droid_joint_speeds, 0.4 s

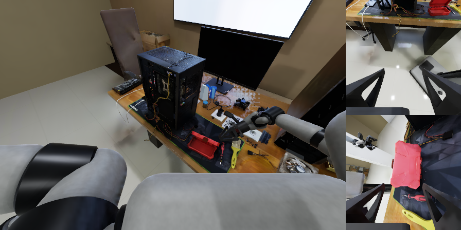R joints -18 58 -29 -95 34 39 -77, 420 -191 97, -20 83 -52, 65 -29 -70, 89. L joints 23 117 -55 -105 46 -64 -6, 200 397 87, 63 -48 -61, -61 -80 0, 89. Torso joints 658. Base. Camera 62 61 634, 70 0 -72, 0 -100 0

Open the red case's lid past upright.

[0.66, 1.30, 0.09, -1.20, 0.49, -1.32, 1.44, 0.38, 0.00, 0.00, 0.00, 0.00, 0.00, 0.00, 0.00, 0.00, 0.000, 0.000, 0.000, 0.000]
